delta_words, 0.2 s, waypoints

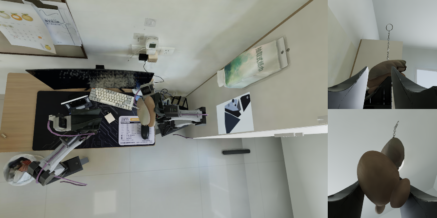R 90 674 127, -42 -91 4, -88 40 -25, 45. L -101 708 113, 25 -95 17, 13 -14 -98, 35. Camera 1347, 21 96 19, 98 -21 0

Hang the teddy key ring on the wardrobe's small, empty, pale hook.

R right 59 up 7 near 2 tipaway 1 cw 2 tipleft 7 close 45 L left 43 down 13 near 12 cw 1 tipleft 2 open 1
